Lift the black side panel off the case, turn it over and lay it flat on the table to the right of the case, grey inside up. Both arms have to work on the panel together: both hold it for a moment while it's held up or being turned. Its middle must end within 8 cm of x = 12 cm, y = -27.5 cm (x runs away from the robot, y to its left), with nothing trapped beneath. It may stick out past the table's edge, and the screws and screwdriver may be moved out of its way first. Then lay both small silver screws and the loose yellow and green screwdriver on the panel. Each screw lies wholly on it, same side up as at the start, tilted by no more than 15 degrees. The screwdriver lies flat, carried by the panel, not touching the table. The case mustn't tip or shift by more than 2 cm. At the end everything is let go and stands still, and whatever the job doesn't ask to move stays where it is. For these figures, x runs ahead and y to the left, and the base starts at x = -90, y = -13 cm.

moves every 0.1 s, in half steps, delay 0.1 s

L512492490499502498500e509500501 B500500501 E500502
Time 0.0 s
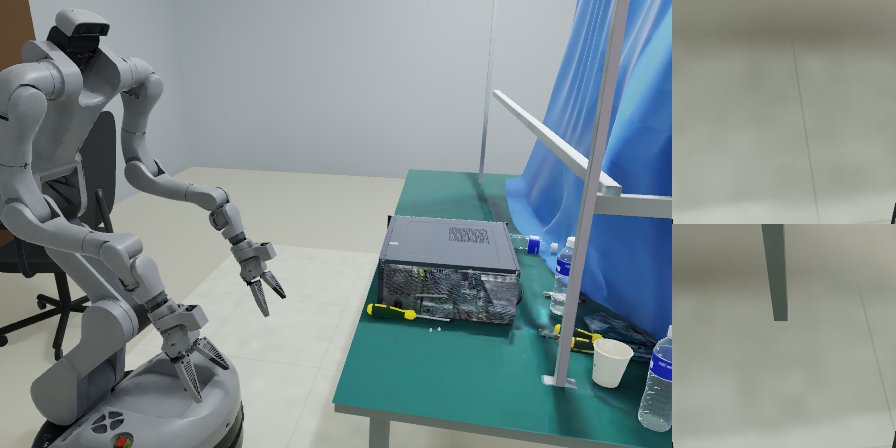C520 R425708521550586488470504405119e314604565 L452711626546587484468500405119e347604675 E500536

L541474462494508494500e530500509
L579444425489518487500e561498521
L613414400485526479500e591492530
L629388384484530476500e616480537
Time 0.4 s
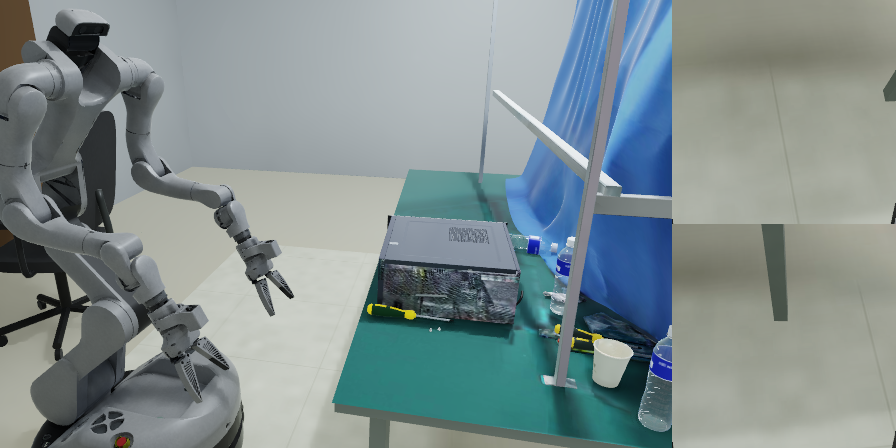C520 R425708521550586488470504405119e314604565 L464701611550582472457495410119e357602678 E500536

L635372389485534473500e635464544
L632364406490536474500e647444548
L626366435493534477500e651422553
L621370471498530480500e645400555
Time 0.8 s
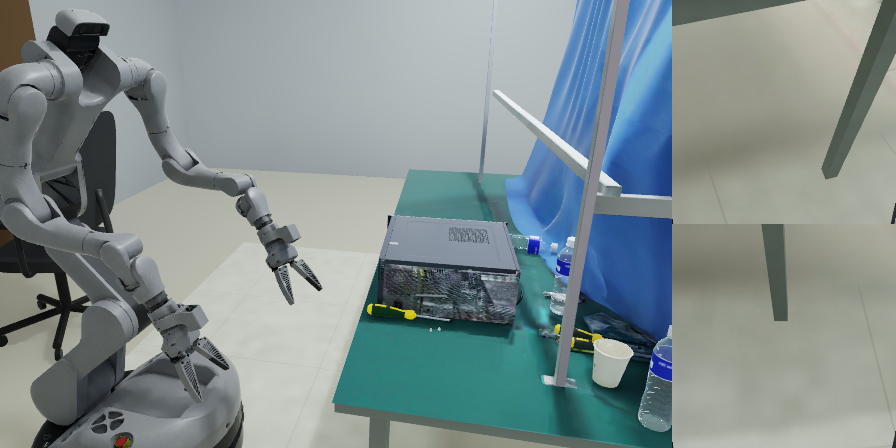C520 R425708521550586488470504405119e314604565 L485677588551571451435494424119e382592686 E500536

L623376518503522482500e629382558
L625378559504512486500e611366560
L630380600505502488500e587358559
L634378632505494490500e562356558
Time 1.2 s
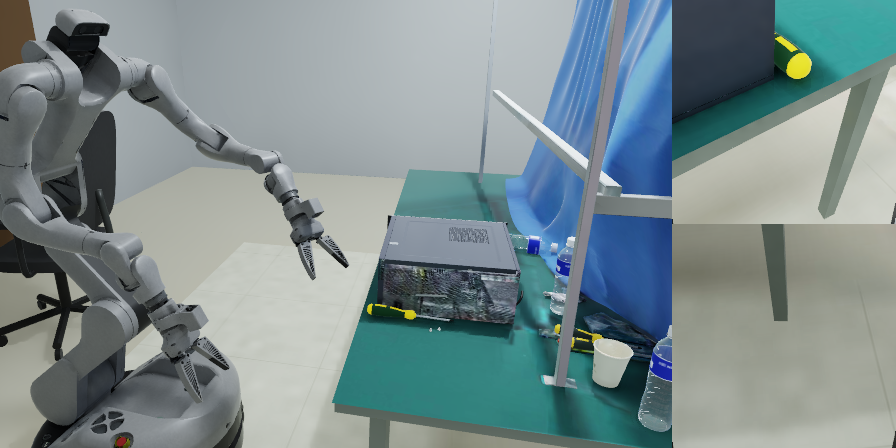C520 R425708521550586488470504405119e314604565 L504657594549568445427498432119e404570697 E500536

L629376652504486492500e538362555
L621372659502480493500e517374549
L605378654498478492500e501392544
L584394635496478493500e493412538
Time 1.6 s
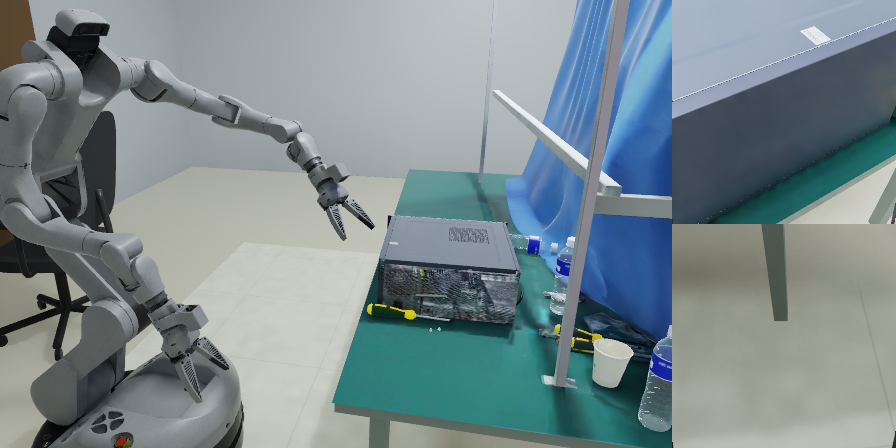C520 R425708521550586488470504405119e314604565 L524636622556567451434500424119e410547706 E500536

L561416609498482494500e489436526
L538442568498488494500e491462518
L518474530499494498500e494484508
L505494509
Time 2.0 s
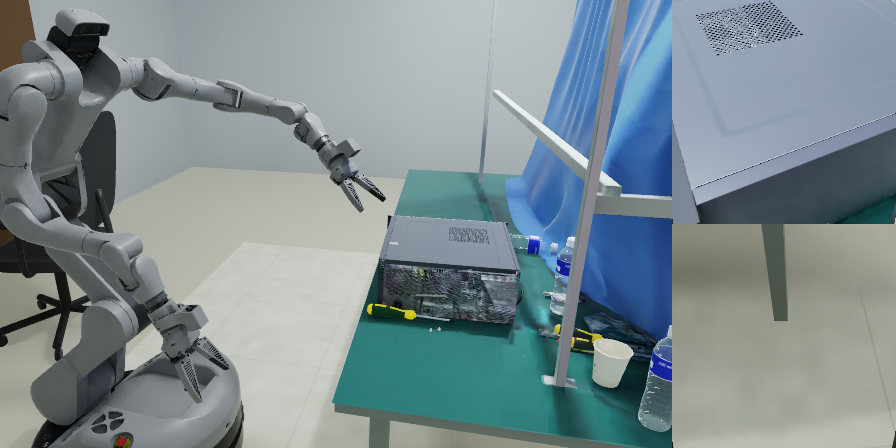C520 R425708521550586488470504405119e314604565 L532625636562564455441500419119e409537710 E500536

hold
hold
hold
R501500497496498501500e499500498
R504498492485490505500e499500496
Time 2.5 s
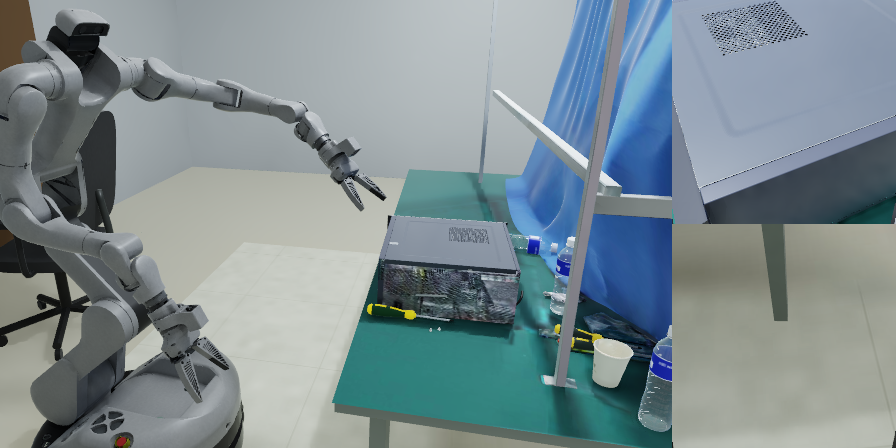C520 R425708521550586487470503405119e313604564 L533624637562565456441500419119e409537710 E500536

R507494483469480508500e498502492
R514482472453474511500e496502487
R526464463440468510500e494504481
R541440458428462506500e492504475
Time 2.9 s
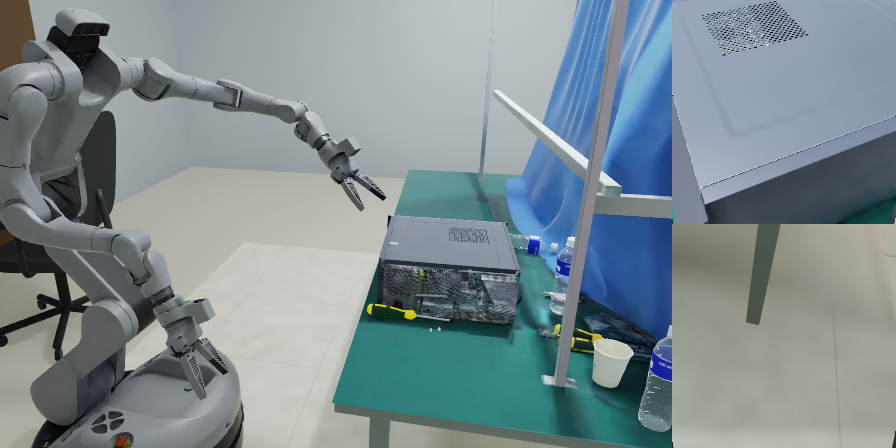C520 R427705518548583473485478404119e312604563 L533624637562565456442501419119e409537710 E500536

R558410463420456500500e489504470
R571382484417454495500e485502467
R579358511416452486500e484502463
R578342547418450480500e481500460
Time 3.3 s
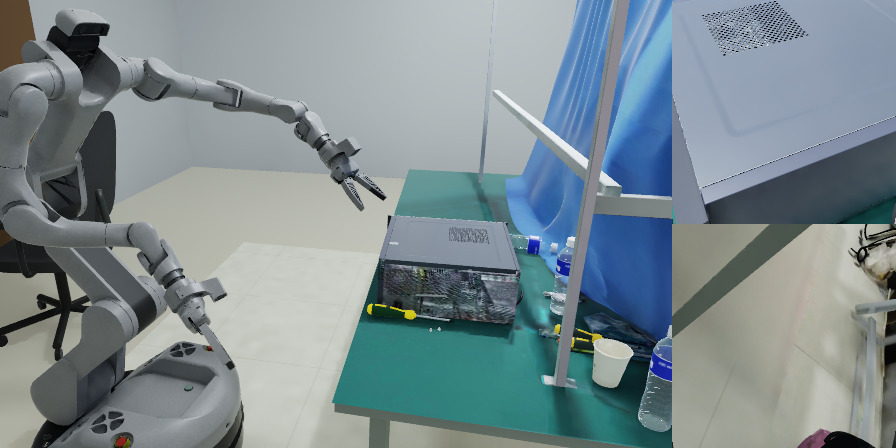C520 R442681516566554448513424437119e309605557 L533624637562565456442500419119e409537710 E500536

R566340582425452475500e481500458
R546348607433454473500e483498459
R526364618443456472500e484496461
R507392611456462474500e485496465
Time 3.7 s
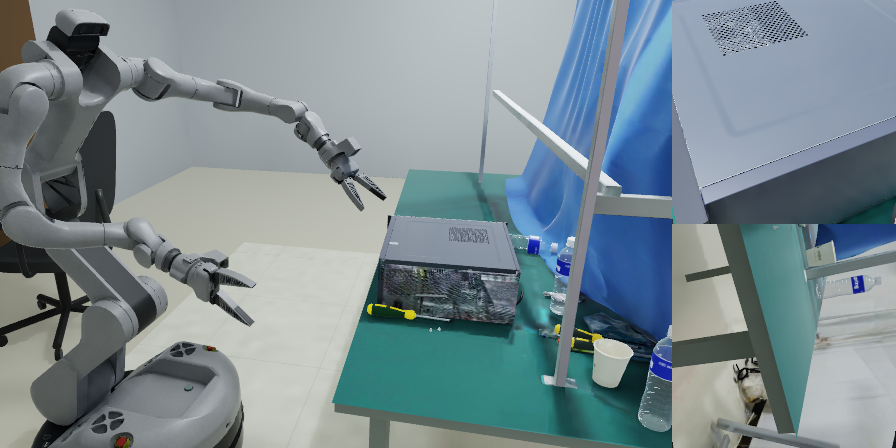C520 R452650538589515458509402484119e305605550 L533624637562565456442500419119e409537710 E500536

R497422591468472479500e490496474
R495454558481484487500e497498484
R498480521492494494500e501500491
R502490499
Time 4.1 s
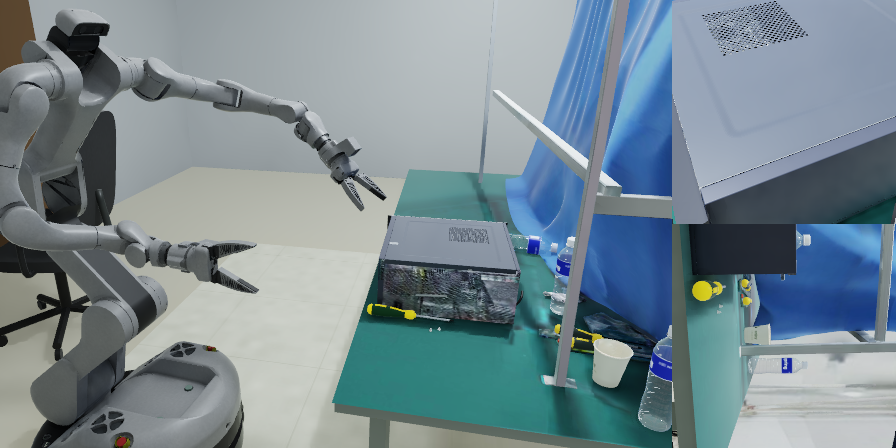C520 R451640551595501469501400499119e303604546 L533624637562565456442500419119e409537710 E500536

R501496497
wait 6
B505500502
B510500503
B515500504
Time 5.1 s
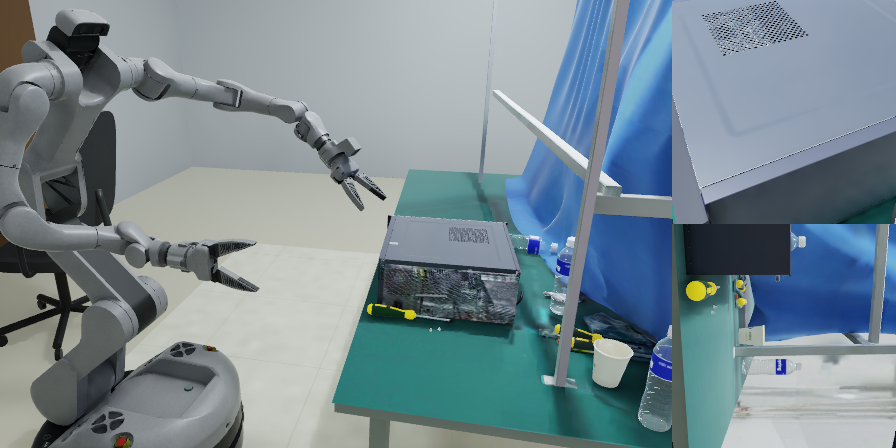C520 R452639551595500469500400500119e304604546 L533624637562565456442500419119e409537710 E500536

B519499505
B521499505
B521499505
B522499505
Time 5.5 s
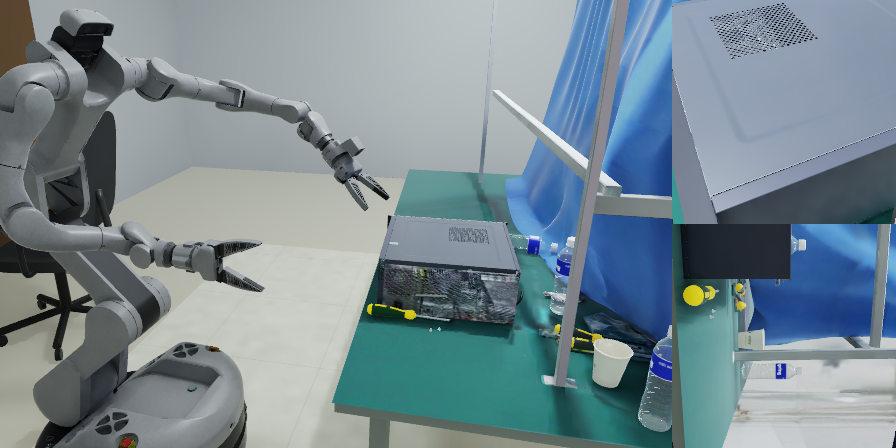C520 R456639551596500470500400500119e308604544 L537624638563565456442500418119e412537710 E500536

B522499505
B522499505
B522499505
B522499505
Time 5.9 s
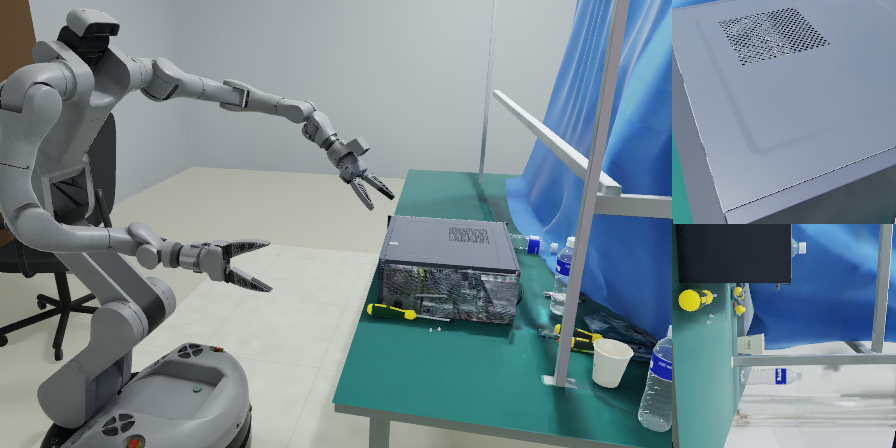C520 R462639551596500471500400500119e313604542 L541624638563565457443500418119e416537709 E500536

B521499505
B521499505
B521499505
B522499505
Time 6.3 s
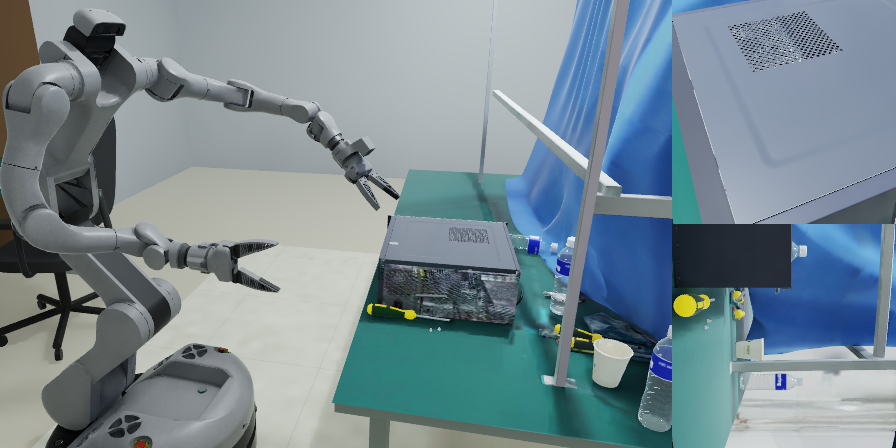C520 R467639551596500472500400500119e319604541 L545624639563565458444500417119e419537708 E500536

B522499505
B522499506
B522499506
B522499505
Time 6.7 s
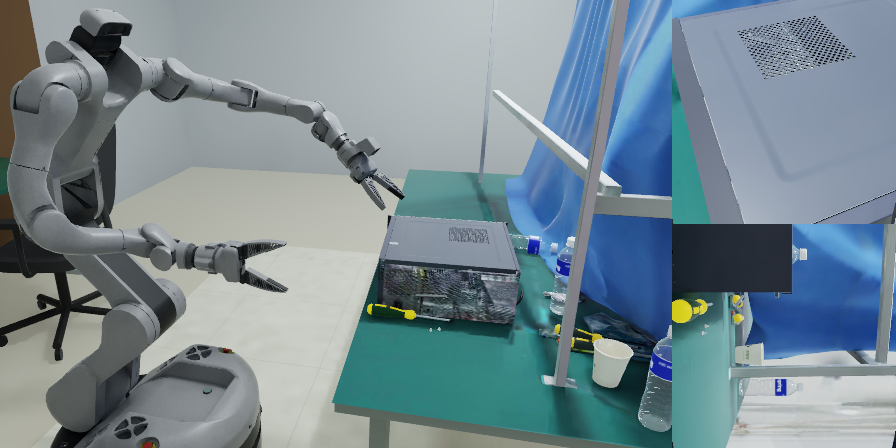C520 R471639551596500473500400500119e323604539 L549624639564565458445500417119e422537708 E500536

B522499505
B522499505
B522499505
B521499505
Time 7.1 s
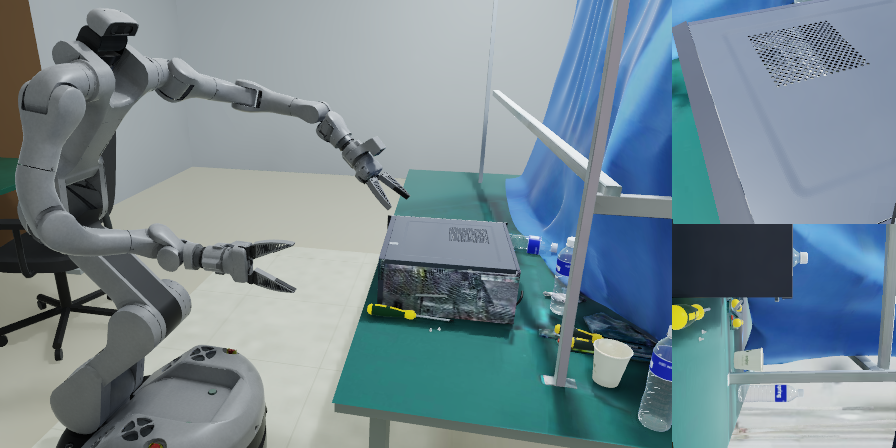C520 R477639550597500474500400500119e330604537 L554624640564565459446500416119e426537707 E500536

B521499505
B521499506
B522499505
B522499505
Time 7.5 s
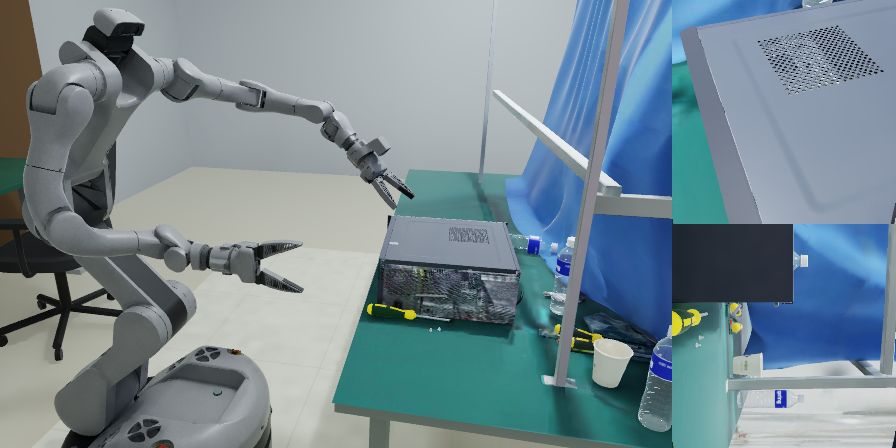C520 R483639550597500475500400500119e335604535 L558624641565565460447500415119e430537706 E500536

B522499505
B522499505
B522500506
B522500506
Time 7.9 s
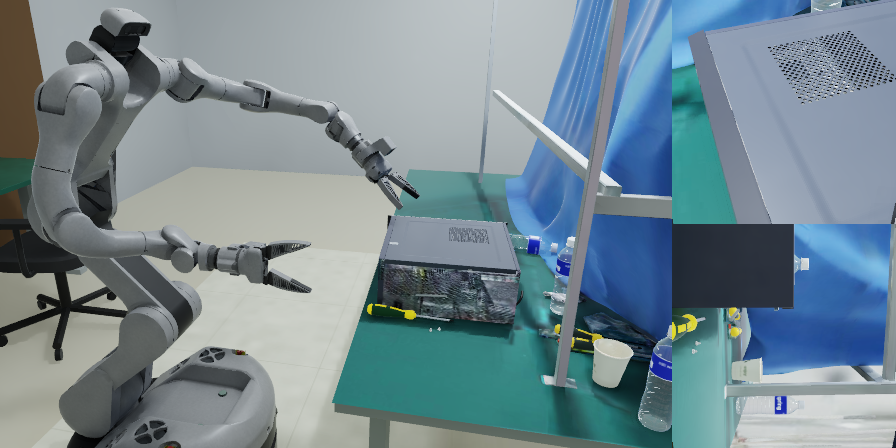C520 R488639550597500476500400500119e340604534 L563624641565565460448500415119e434537705 E500536

B522500505
B522500505
B522500505
B522501505
